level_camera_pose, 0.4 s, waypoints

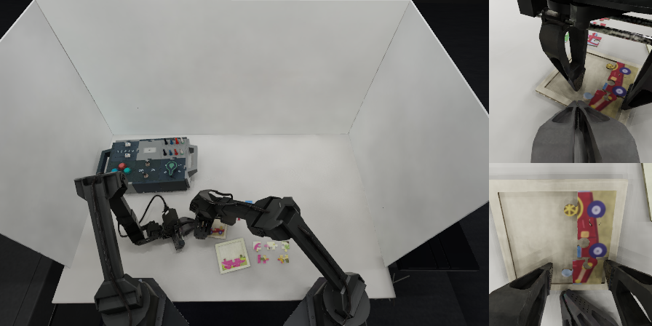R -128 1003 392, 0 100 -1, -11 -1 -99, 48. L -162 1004 405, 85 37 38, 41 1 -91, 0. Camera 1018, 1 83 56, 100 -2 0
R468751348500600499489499401048 L460751351585537538541501409000

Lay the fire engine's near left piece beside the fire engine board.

R467751348500600499489499401020 L460754350584541537541499409000
